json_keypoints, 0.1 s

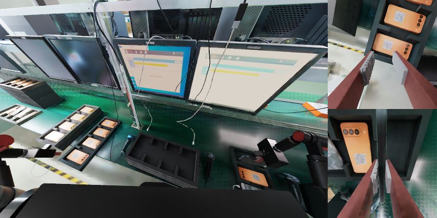R 347 -629 111, 0 -1 -100, 96 -28 0, 9. L 339 739 149, 35 1 -94, 3 -100 0, 30. Base. Head 0 41. Camera 108 -3 789, 73 2 -68, 3 -100 -1
{"right": {"points": [347.9, -628.4, 231.1, 333.6, -625.1, 111.2, 361.2, -633.1, 111.1]}, "left": {"points": [297.3, 737.6, 261.5, 339.6, 713.8, 148.9, 338.2, 763.6, 148.9]}, "base": [0.0, 0.0, 0.000], "head": [0.000, 0.720]}

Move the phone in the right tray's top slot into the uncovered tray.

{"right": {"points": [348.8, -628.9, 238.2, 338.7, -626.8, 118.3, 357.9, -632.3, 118.2]}, "left": {"points": [297.2, 737.8, 261.4, 339.4, 713.8, 148.8, 338.0, 763.8, 148.7]}}
